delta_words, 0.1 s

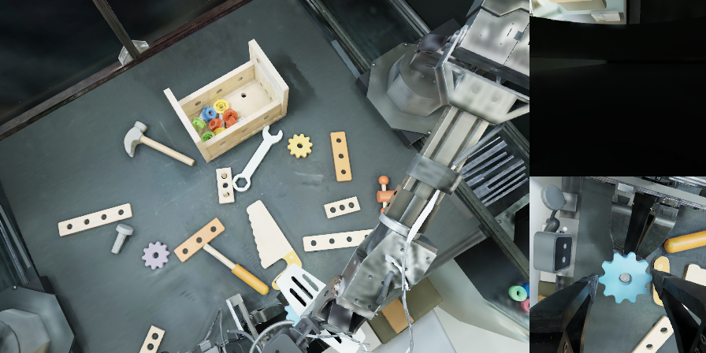R 57 637 -94, -24 94 -24, -69 1 73, 53. L 51 686 -96, 88 17 44, -44 0 90, 9. Camera 713, -1 97 23, 100 1 0

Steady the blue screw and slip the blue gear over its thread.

R down 3 away 1 tipaway 0 close 16 L right 0 close 7
